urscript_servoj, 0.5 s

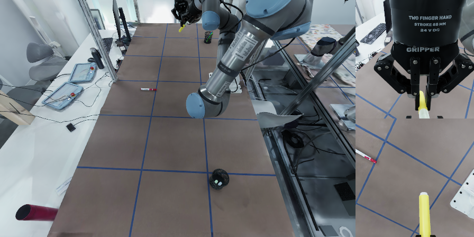R joints 44 -17 109 -138 131 122, 380 33 500, -12 23 -97, -87 -49 0, 14. L joints -40 -130 -143 -85 -109 -19, 356 78 535, 34 -61 -71, -87 -49 0, 34. Camera 380 1054 923, 2 -58 -82, -100 -3 0
servoj([0.7643, -0.2937, 1.8973, -2.4033, 2.2868, 2.1256]) # right
rq_move(216) # right
servoj([-0.7054, -2.2639, -2.4975, -1.4813, -1.9086, -0.3379]) # left
rq_move(156) # left

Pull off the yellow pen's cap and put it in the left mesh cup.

servoj([0.7641, -0.2937, 1.8964, -2.4021, 2.2857, 2.1255]) # right
rq_move(255) # right
servoj([-0.6960, -2.2611, -2.4829, -1.5001, -1.8995, -0.3381]) # left
rq_move(255) # left
